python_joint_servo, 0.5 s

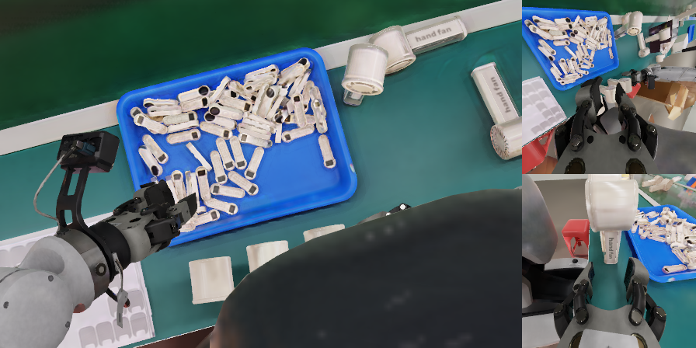R joints -41 -25 -21 -95 -65 -11 -44, 195 -117 62, 14 96 -22, 99 -14 0, 57. L joints 88 -37 -80 -140 4 30 -58, 297 110 260, 32 -64 -70, -26 -77 59, 21. Camera 183 42 1022, 16 -4 -99, -26 -96 0
right.servo_j([-0.713, -0.435, -0.368, -1.652, -1.137, -0.185, -0.777])
right.gripper.move(0.057)
left.servo_j([1.534, -0.654, -1.405, -2.441, 0.064, 0.517, -1.007])
left.gripper.move(0.021)

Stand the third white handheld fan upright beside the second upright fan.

right.servo_j([-0.668, -0.302, -0.368, -1.741, -1.166, -0.235, -0.795])
right.gripper.move(0.058)
left.gripper.move(0.022)
